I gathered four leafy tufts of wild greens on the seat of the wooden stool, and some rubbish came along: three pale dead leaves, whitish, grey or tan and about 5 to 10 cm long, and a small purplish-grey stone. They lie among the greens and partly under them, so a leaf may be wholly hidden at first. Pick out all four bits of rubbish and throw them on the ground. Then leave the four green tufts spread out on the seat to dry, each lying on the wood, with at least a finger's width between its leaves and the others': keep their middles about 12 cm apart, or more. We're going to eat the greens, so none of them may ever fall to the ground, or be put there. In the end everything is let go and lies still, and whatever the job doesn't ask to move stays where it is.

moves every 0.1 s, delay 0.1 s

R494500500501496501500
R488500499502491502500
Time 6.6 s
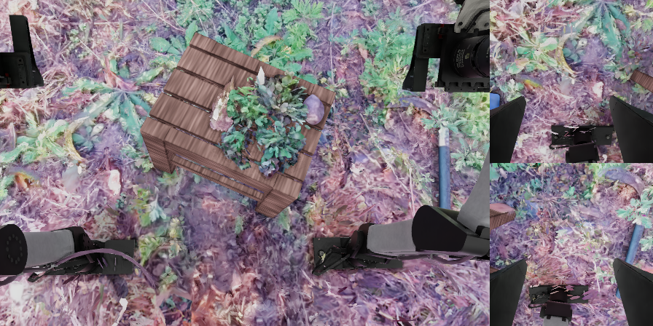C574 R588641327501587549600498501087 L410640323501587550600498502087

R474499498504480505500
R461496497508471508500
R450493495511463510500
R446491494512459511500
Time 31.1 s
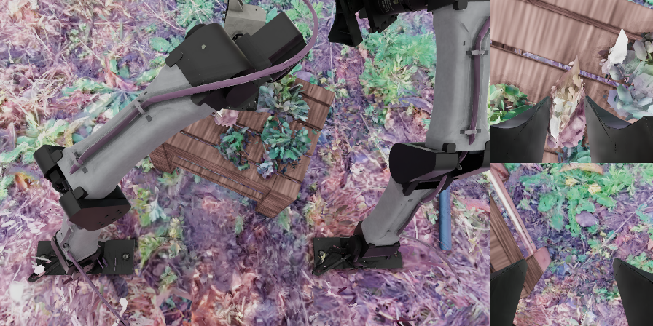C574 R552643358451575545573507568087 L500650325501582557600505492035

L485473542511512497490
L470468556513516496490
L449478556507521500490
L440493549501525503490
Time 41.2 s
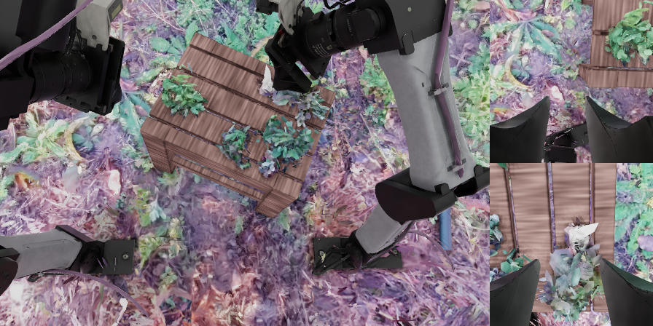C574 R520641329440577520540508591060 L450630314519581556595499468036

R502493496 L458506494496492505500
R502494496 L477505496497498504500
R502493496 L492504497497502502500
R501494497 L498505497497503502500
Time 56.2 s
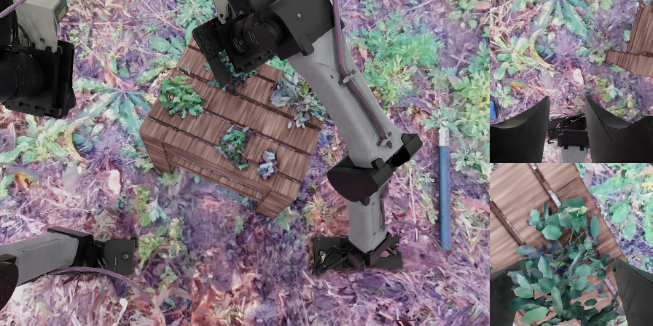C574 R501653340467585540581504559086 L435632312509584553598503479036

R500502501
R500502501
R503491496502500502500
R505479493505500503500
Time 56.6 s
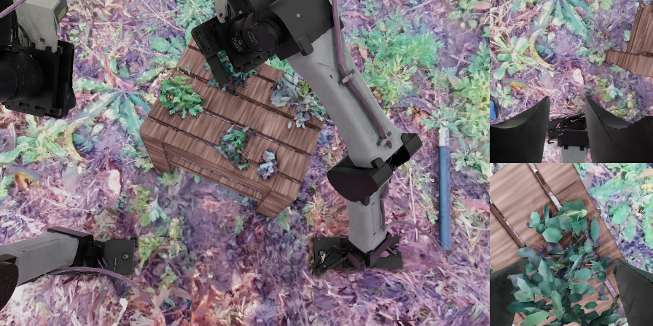C574 R500654340466585541581504559087 L435632312509584553598503479036

R508468489507500505500
R509459488509501507500
R507466489508500505500
R504479493505500503500
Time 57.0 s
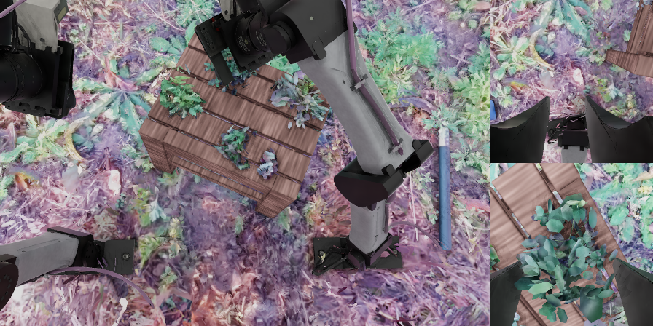C574 R502647339463582544581504559087 L435632312509584553598503479036

R502490496
R500493497
R500493497
R500493497
R501493497
R501493497
R501494498
R502494498
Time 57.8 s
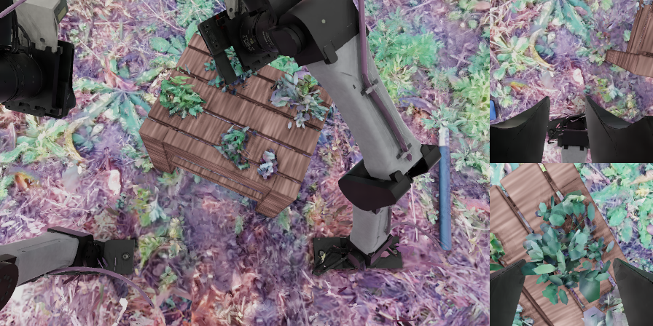C574 R502645338462580546580505559087 L435632312509584553598503479036

R501496499
hold
hold
hold
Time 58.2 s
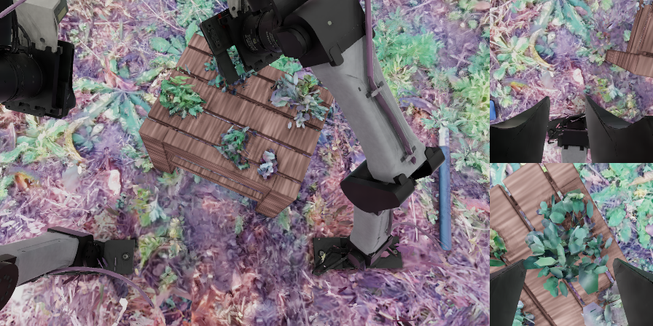C574 R503643338461579547581505559087 L435632312509584553598503479036

hold
R502490491504502503500
R505479482508503506500
R513478453508508505461
R519482432506513504461
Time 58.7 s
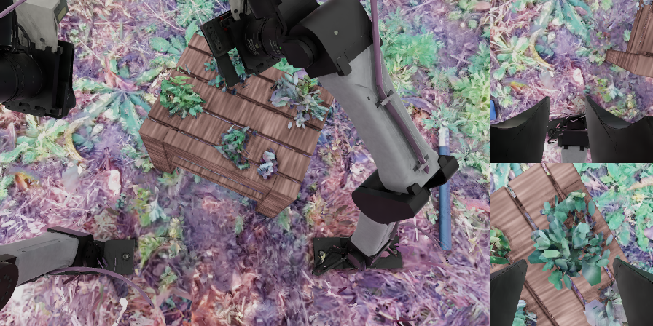C574 R503640334459575552581504559078 L435632312509584553598503479036

R522494420504518503479
R523502422502522502500
R522508428501525501500
R521510434502526501500
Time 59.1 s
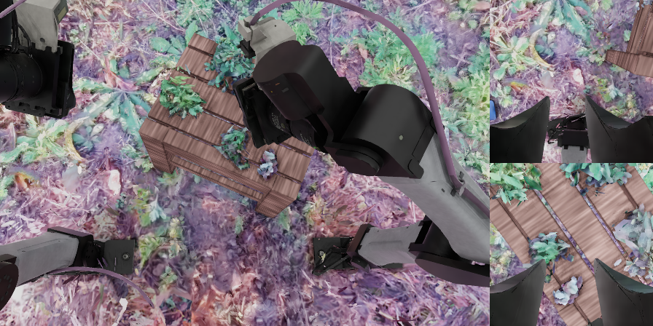C574 R511634304461571559585503552048 L435632312509584553598503479036

R514507458503524502500
R508504479504522504500
R503502497504517505500
R499502503503512504500
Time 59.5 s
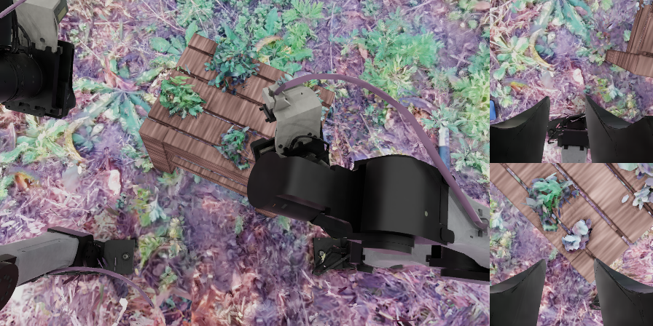C574 R517636287471570565592502539048 L435632312509584553598503479036

R499503505502508501500
R499504504501505499500
R499505503501503498500
R499505502501502498500
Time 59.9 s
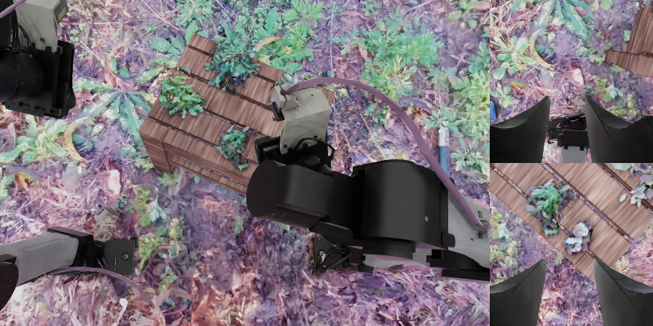C574 R517635288473568568594505532048 L435632312509584553598503479036

R499505502501501497500
R499506501500501497500
R499506501
R499504500
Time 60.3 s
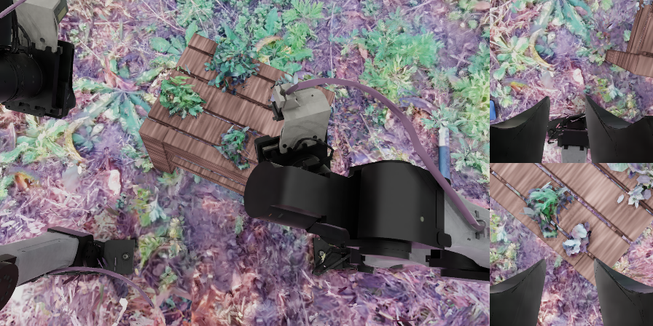C574 R517635288475568569595504531048 L435632312509584553598503479036

hold
hold
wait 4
R500510504496505499500
R500521507493511499500
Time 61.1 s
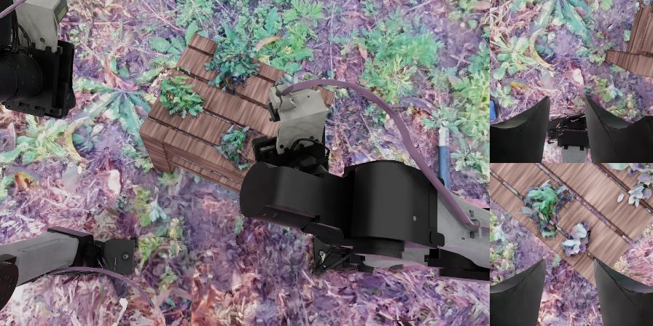C574 R517636288476568569595503530048 L435632312509584553598503479036

R499538511483515497500
R500549513474518497500
R499544509472512498500
R497535501473505501500
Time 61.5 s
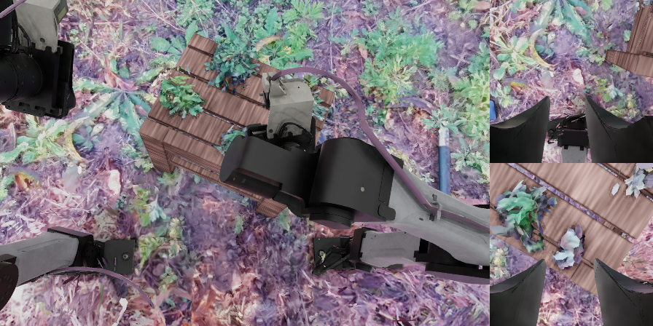C574 R518648293492579561599499514048 L435632312509584553598503479036

R496523497481500503500
R495518497488498503500
R496515498493497502500
R498514500495498502500
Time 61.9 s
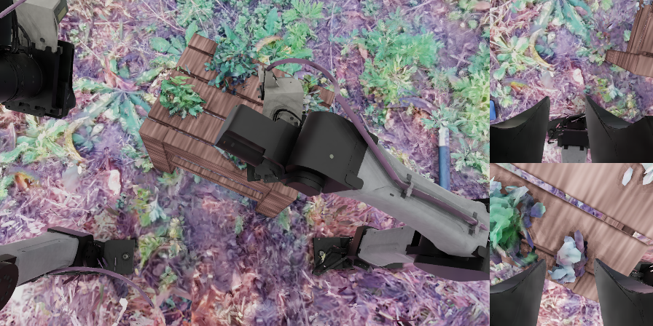C574 R517656294495588547600501510048 L435632312509584553598503479036

R500508501497499502500
R500508501497499501500
R499508500496499500460
R499508500496499500460
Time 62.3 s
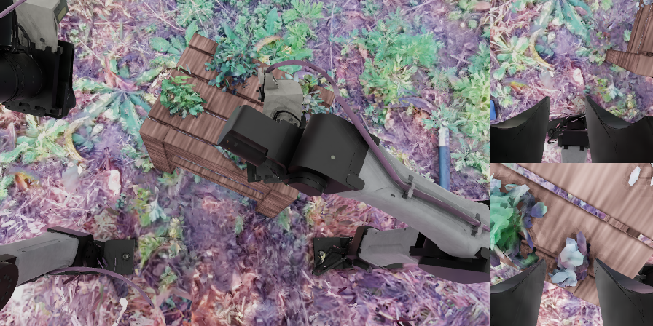C574 R517657294493588547599502511039 L435632312509584553598503479036

R496508500496500501471
R496508499496500501473
R496508499496500501473
R496508499496500501473
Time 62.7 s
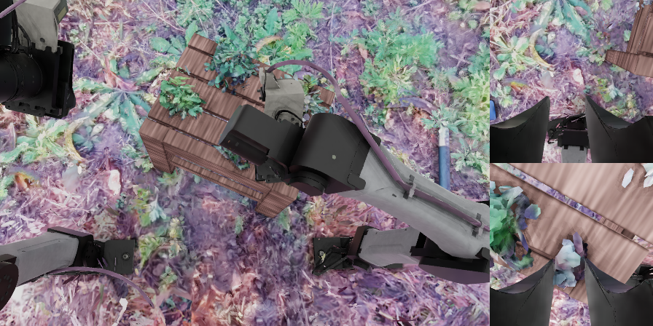C574 R518657294493588547599501511028 L435632312509584553598503479036

R496496500500500501490
R496484500505500502490
R496476501508501502490
R495468503511501504490
R497475505509502504490
R497485505506502503490
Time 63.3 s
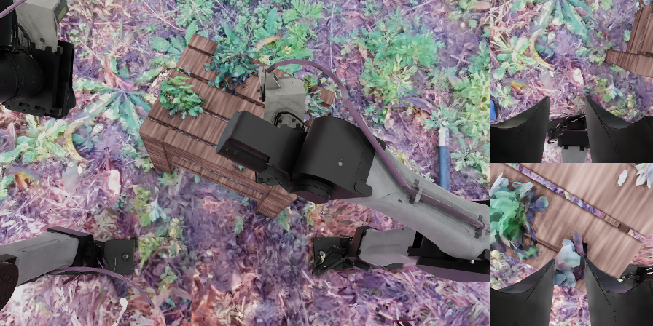C574 R517652293493585552599501512028 L435632312509584553598503479036

R498492504503502502490
R498494503502501503490
R498494502502500503490
R498494502502500503490
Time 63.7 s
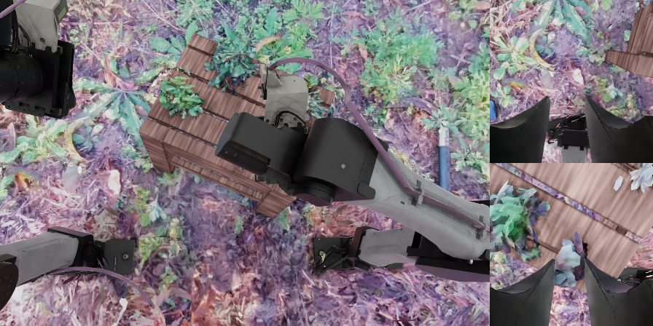C574 R517651294494584554599500511028 L435632312509584553598503479036

R498494502502500503490
R498494501
R499495500
R500497500
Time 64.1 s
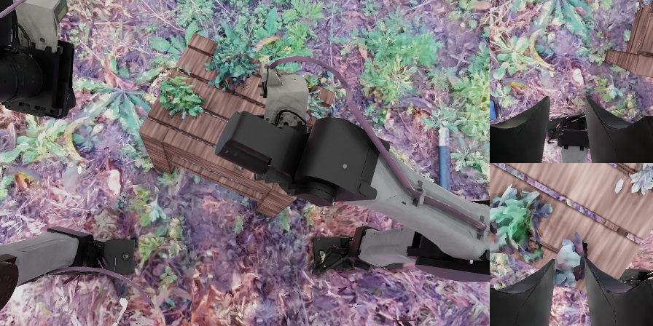C574 R517650294493583555599501511028 L435632312509584553598503479036

R500497500
R501498499
R501498499
hold
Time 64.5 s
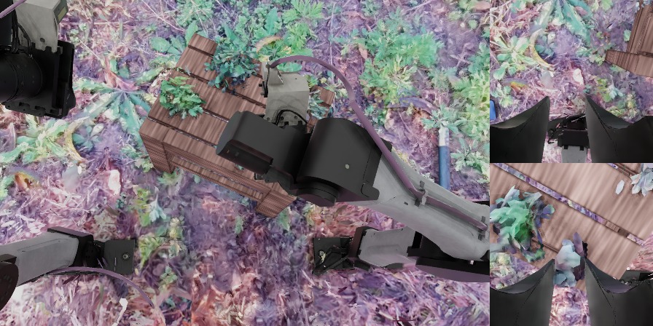C574 R517649295492583556599502511028 L435632312509584553598503479036

hold
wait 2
R512499501
R525497503
R550494505
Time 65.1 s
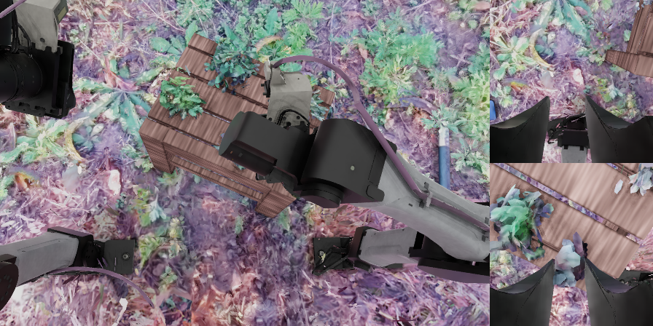C574 R518648294491582556599504511028 L435632312509584553598503479036

R569495507498500498490
R579496506497498497490
R579497504496495496490
R572500503494492495490
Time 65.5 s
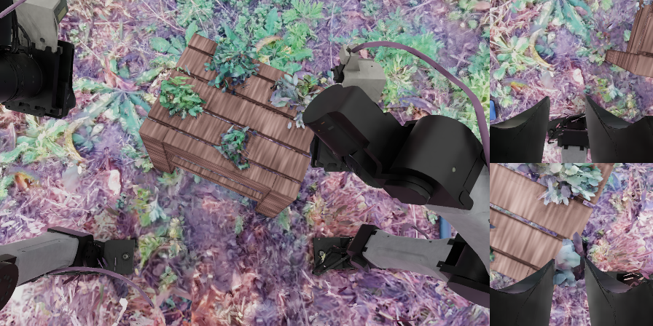C574 R542642299492580560600507503028 L435632312509584553598503479036

R564503502493489494490
R541507500493487495490
R520508499493484497490
R503509499494485499540
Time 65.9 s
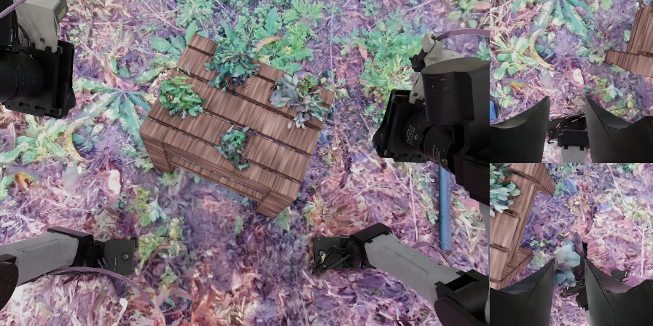C574 R565640301497580559600504500028 L435632312509584553598503479036

R497508499494489500540
R494508499495492501540
R495508500495495501521
R496508500496497502516
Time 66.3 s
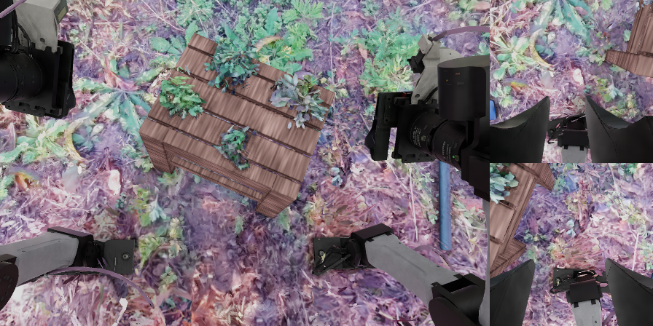C574 R565640301493581558600502509076 L435632312509584553598503479036

R497507501496498502507
R497507500496498501500
R498506500497499501500
R499504500
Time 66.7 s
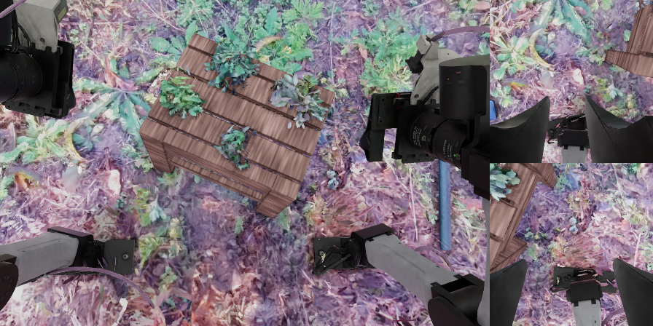C574 R565640301491582556599503511087 L435632312509584553598503479036

R500502500
hold
hold
hold
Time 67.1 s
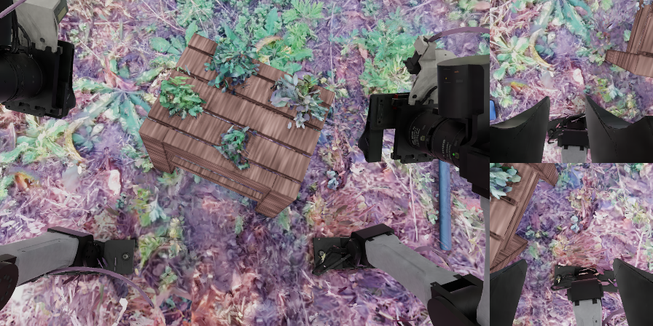C574 R565641301490583555599504511087 L435632312509584553598503479036

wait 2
L515499501500506500540
L530497502500512500540
L557495505500522499526
L576493507501529497505
